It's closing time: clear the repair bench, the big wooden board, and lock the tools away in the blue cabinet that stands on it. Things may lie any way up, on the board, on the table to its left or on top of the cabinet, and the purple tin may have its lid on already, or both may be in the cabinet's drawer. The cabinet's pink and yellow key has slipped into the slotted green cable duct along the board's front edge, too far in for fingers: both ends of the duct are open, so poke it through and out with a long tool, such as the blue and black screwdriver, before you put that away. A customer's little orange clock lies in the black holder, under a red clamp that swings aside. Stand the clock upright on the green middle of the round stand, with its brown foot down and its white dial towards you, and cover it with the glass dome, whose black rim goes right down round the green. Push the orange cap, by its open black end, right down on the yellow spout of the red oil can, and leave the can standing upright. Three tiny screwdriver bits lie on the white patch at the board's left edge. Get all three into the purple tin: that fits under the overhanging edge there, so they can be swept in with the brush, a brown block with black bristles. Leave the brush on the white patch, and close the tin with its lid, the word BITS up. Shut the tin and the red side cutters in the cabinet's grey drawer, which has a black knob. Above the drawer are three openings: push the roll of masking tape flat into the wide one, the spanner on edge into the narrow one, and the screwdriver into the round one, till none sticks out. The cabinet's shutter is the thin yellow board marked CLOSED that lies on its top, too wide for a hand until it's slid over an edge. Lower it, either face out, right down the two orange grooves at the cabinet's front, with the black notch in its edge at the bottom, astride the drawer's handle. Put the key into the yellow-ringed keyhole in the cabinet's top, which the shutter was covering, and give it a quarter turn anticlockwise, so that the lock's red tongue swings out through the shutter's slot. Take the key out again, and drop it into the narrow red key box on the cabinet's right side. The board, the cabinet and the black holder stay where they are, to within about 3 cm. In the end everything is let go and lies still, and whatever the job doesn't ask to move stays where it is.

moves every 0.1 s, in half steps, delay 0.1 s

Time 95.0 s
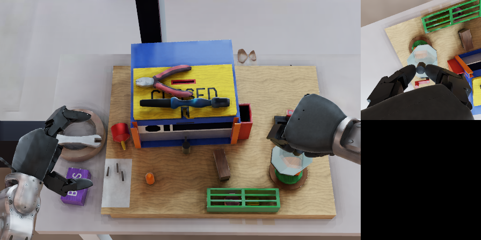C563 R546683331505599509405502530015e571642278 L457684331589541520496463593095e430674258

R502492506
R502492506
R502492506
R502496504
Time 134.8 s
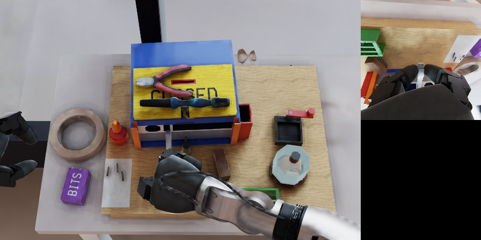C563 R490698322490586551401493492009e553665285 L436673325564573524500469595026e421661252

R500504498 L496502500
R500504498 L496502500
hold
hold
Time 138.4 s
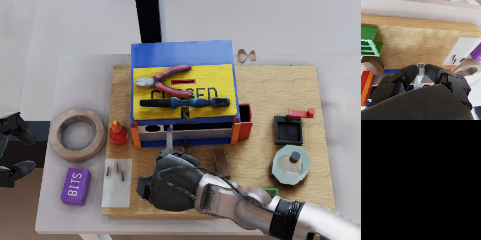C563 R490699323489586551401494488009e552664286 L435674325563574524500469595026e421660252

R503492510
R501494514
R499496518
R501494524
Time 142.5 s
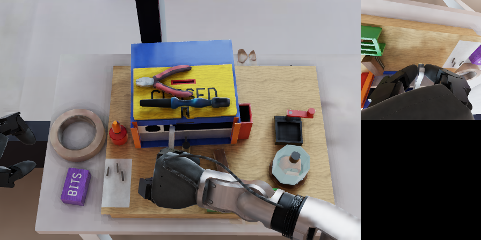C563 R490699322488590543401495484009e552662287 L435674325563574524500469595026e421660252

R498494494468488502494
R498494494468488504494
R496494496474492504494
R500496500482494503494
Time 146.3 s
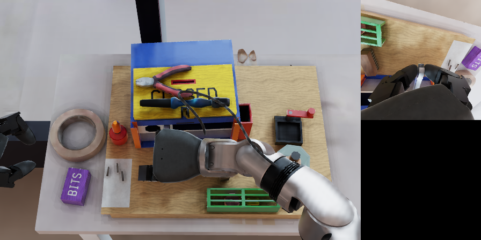C563 R489698326484597517403488477009e545656293 L435674325563574524500469595027e421660252

R501500512
R501502512
R501502514
R503502512
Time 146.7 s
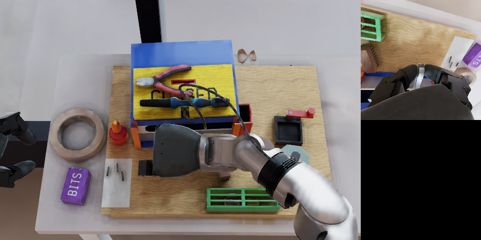C563 R489698328484597518403488477009e543656294 L435674325563574524500469595027e421660252

R503502512504502500494
R503502512508504500494
R501502512508504500494
R503504512512506499494
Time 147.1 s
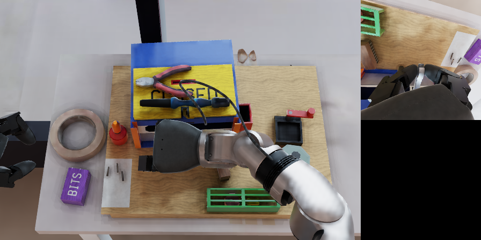C563 R489698330484597520403488478009e542655294 L435674325563574524500469595027e421660252

R503504512516508499494
R503502514520510501494
R501498516520512501494
R503498520522514501494
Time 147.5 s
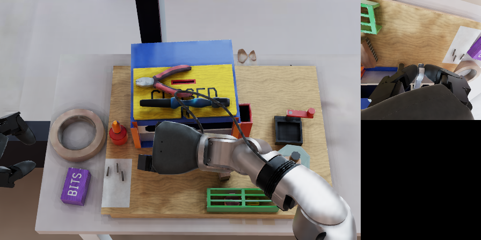C563 R489698332484595528402489481009e543657294 L435674325563574524500469595027e421660252

R503496520522514499494
R503496520522512499494
R503498520522512499494
R503498520522512501494
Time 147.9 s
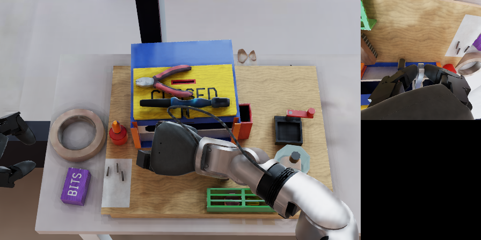C563 R489698334486591540401491486009e544659292 L435674325563574524500469595027e421660252

R503498520522512499494
R501498520516508499494
R501498520508504500495
R503502514
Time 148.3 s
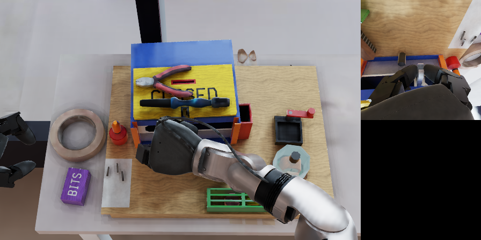C563 R489698338488586550401492491009e544660292 L435674325563574524500469595027e421660252

R503502514
R501502514
R503502514
R503502514
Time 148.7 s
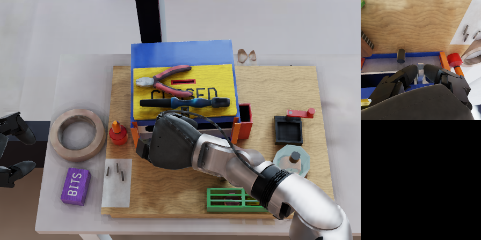C563 R489698340488586550401492491009e542660293 L435674325563574524500469595027e421660252

R503502514
R503502512
R504502508
R502502504
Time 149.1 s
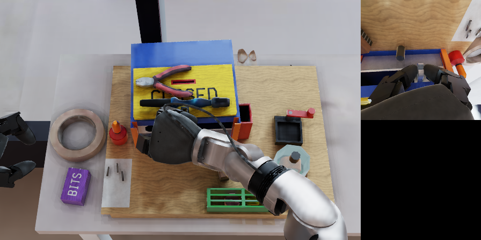C563 R489698342488586550401492491009e540659293 L435674325563574524500469595027e421660252

hold
hold
hold
hold
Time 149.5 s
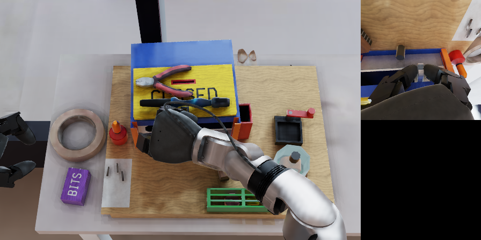C563 R489698343488586550401492491009e540659293 L435674325563574524500469595027e421660252

R502502500502500498519
R500500500500500500519
R500500500500500500512
R500500500500500500510
R501492480500500500508
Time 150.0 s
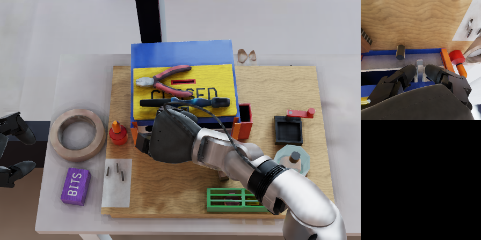C563 R489698343489585551401492491016e541659293 L435674325563574524500469595027e421660252

R502484460500500500506
R497474456514502505500
R496466468531504510500
R495476486539506512489
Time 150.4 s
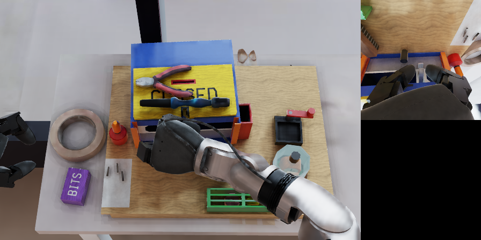C563 R490695336489582556401492492017e546661290 L435674325563574524500469595027e421660252

R496490498539506512489
R498520502543506511486
R498540502549506513489
R502532506537504508500
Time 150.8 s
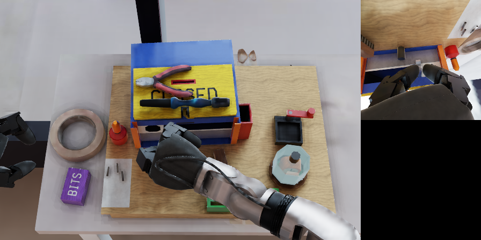C563 R489697336485568572401486493003e547666287 L435674325563574524500469595027e421660252

R502512504520502501500
R504502502506500498500
R500502496
hold
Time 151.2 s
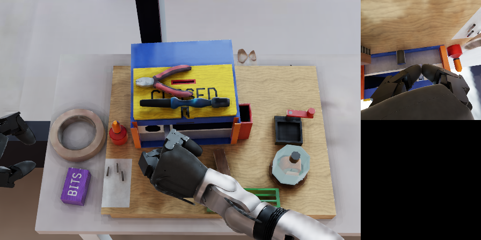C563 R489699337485559580401485493000e545670284 L435674325563574524500469595027e421660252

R500502496
R498502496
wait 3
R500502506
R499500512
R501500514
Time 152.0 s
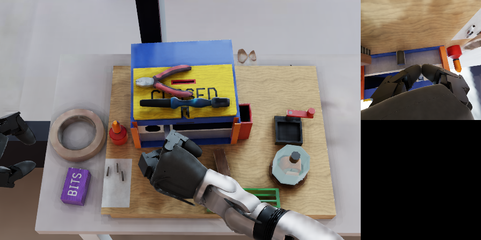C563 R489699337485559580401486492000e545670284 L435674325563574524500469595027e421660252

R501498518
R501496520
R501496520
R501498520
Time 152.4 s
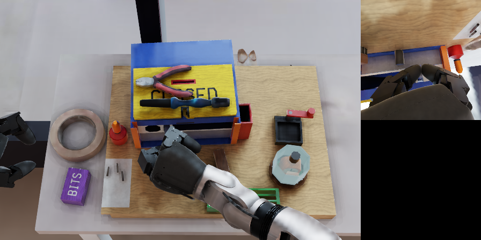C563 R489700339485558580401487491000e543670285 L435674325563574524500469595027e421660252

R501498520
R501496518
R503496520
R503498520
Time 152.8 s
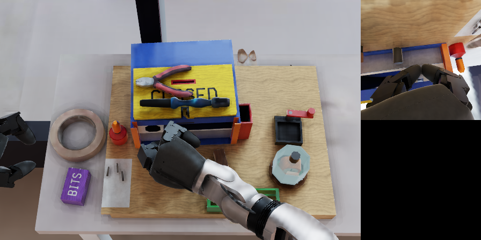C563 R488699341485558580401486491000e541670286 L435674325563574524500469595027e421660252

R503500520
R503500520
R503500520
R500500500500500500500
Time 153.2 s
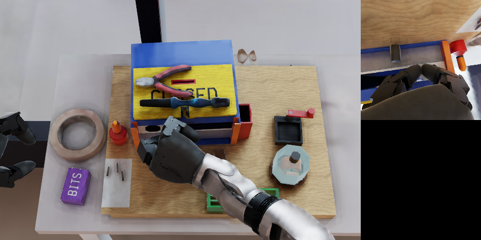C563 R488699344483557580402486490000e540669287 L435674325563574524500469595027e421660252

R500500500
R498498496
hold
R500498508
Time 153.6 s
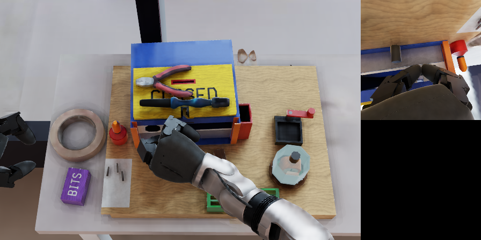C563 R488699344484558580401486491000e539669287 L435674325563574524500469595027e421660252

R501498512
R501498516
R503496520498502502500
R503496520
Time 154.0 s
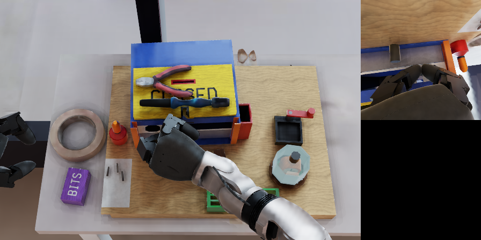C563 R488700345484558580401486490000e538669288 L435674325563574524500469595027e421660252

R505496522498504502500
R505498514
R505498510
R506498508
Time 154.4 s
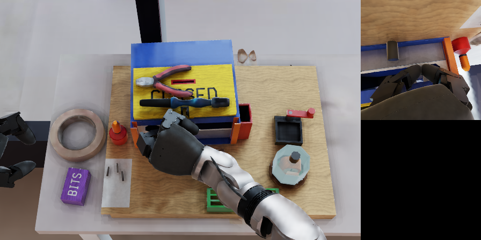C563 R488699347483558580402486490000e536668288 L435674325563574524500469595027e421660252

R506498508
R506498508
R506498508
R506498508
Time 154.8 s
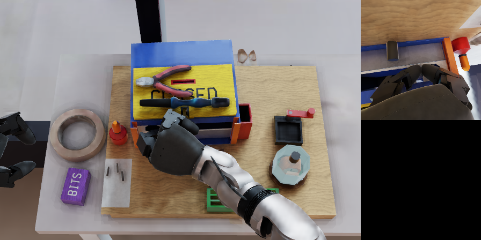C563 R488699347483558580402485489000e536668288 L435674325563574524500469595027e421660252

R506498508
R517490481494506506500 L504528528497506514500
R527484454489508513500 L507558554496514528500
R551472447476516529500 L506594562491522547506
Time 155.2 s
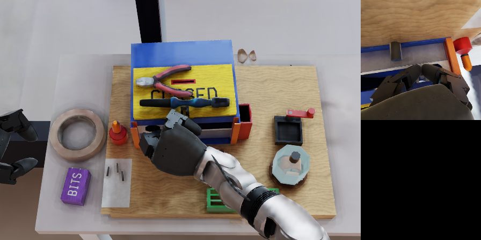C563 R491700346485560579401485493000e539668287 L436675328561576523504468595027e422661255

R555458455469522546500 L505622550485524555506
R578452469461532552500 L506634538483526555506
R576450469459530555500 L504632536485524553505
R578448471459530555500 L502634528487522547505
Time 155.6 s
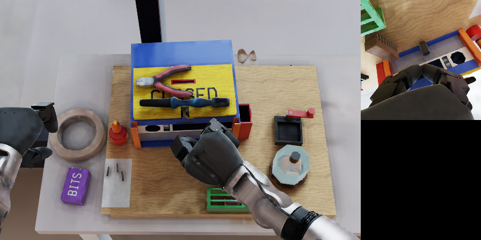C563 R506696339484571568408465516000e556669279 L438692339539591512525476594028e426663268

R580450471459530555500 L500628526491520545505
R583450473459532555500 L497584512492512529505
R585452475459532555500 L494538504495506516505
R585448477461534554500 L498510500498502506505
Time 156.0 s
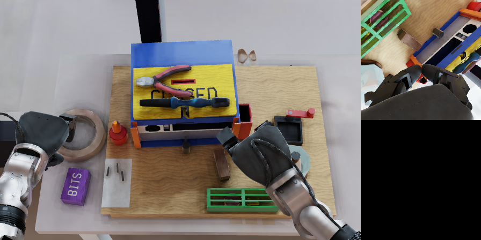C563 R522689334475582552428449546000e567665269 L438710342520598504538488592028e432667277

R589452477461534552500 L506500504500504502505
R589452477461534552500 L506498504502504500505
R591452477461534552500 L508498504502502500505
R591452477461534552500 L504498504502502500505
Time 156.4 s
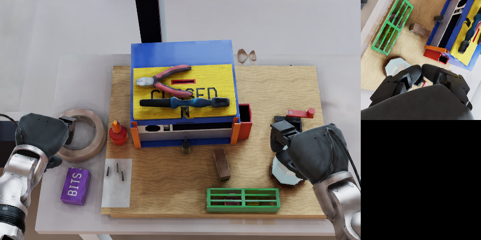C563 R540683330462584538458448574000e574659260 L438711342519598504539489591028e433667277

R593448480461534552500 L504496504500500500505
R597448482461536552500 L502500502500502500505
R601450480461538550500 L502500500500500500505
R567462488478526533500 L502500500500500500505
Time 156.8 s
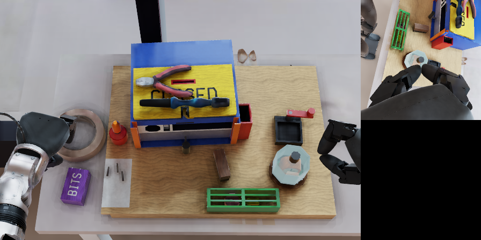C563 R557677325444579525490463593000e578652253 L438711343519598504539489591028e433667277

R532476496493512516500 L502500500500500500505
R510488501 L500502498500500500505
R508494502 L500502498500500500505
R506494502 L500502500500500500505
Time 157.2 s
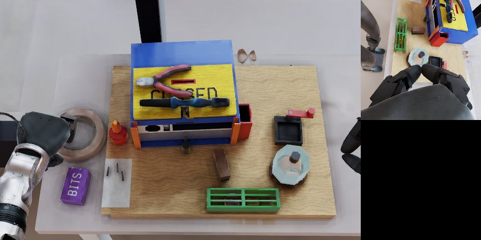C563 R562674324437574524501470595000e578649252 L438711343519598504540489591028e433667277

R506494502
R504494500
R504498500
hold
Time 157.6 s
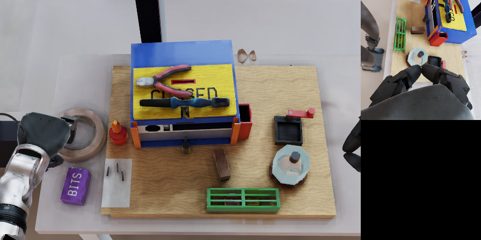C563 R563673324438574525501469595000e578649252 L438711342519598504540489591028e433667277

hold
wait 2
L500508500
L502516500
L502522500
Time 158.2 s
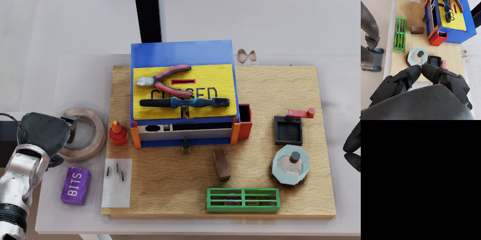C563 R563673324438574525502469595000e578649251 L438712343519598504540488591028e433667277

L500514500
L498514498
L500514498
L502518500
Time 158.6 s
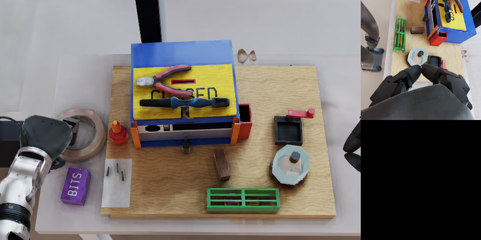C563 R563673324438574525502469595000e578649251 L439715343519598504539488591028e435668278

L500518500
L500512498
L498508498
hold
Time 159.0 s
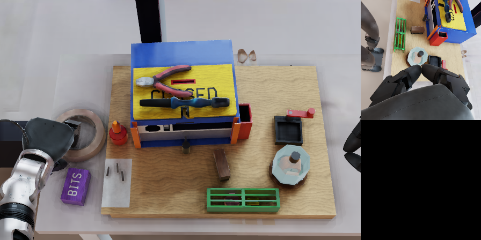C563 R563673324438574525502469595000e578649251 L439717343519598505539488591028e436669279

L500502498498500500470
L502502498498500500470
L502500498498500500481
L500500500500500500485
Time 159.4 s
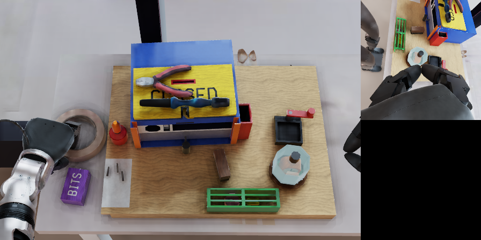C563 R563673324438574525502469595000e578649251 L439717343518598504539489591019e436669279

L500500500500500500485
L498500498500500500485
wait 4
L502470498
L506440498
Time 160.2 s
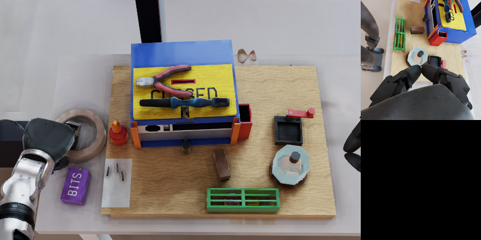C563 R563673324438574525502469595000e578649251 L439717342518598503540490591019e435669279

L520402499
L536384500504498496490
L546378495502496496490
L554380491500496494490
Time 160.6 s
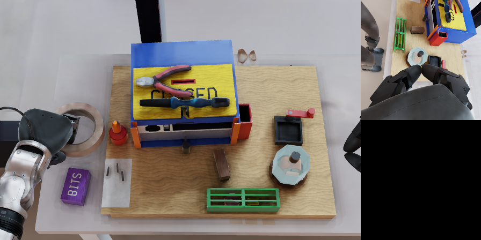C563 R563673324438574525502469595000e578649251 L441703340516599501540493591019e430665274

L559384486500494494490
L561390482498494496490
L569394482500494496490
L569398478498492496490
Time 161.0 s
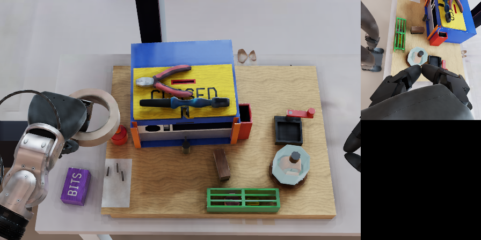C563 R563673324438574525502469595000e578649251 L452684338517598498538495592019e428661275

L577414473496490498490
L584426471494492500490
L582450471494492498490
L575466474496490498490
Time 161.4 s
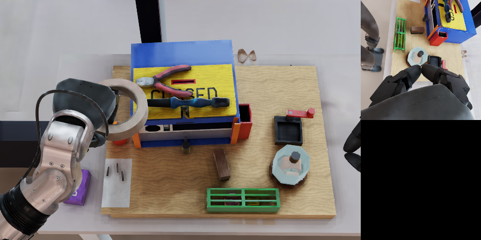C563 R563673324438574525502469595000e578649251 L466669333518598495536498593019e432658283

L565482476496490500490
L567494478496492500490
L569506478496490500490
L569510480498492498490
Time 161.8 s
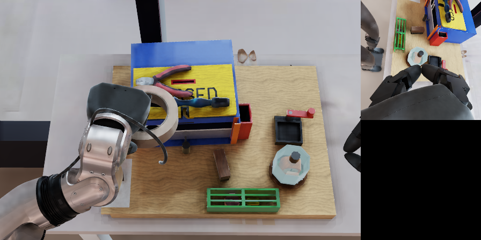C563 R563673324438574525502469595000e578649251 L481667327518598489533505594019e442656292

L563522484500490498490
L559534484500490498490e553498523
L557536487500492500490e551500519
L550546491502492500490
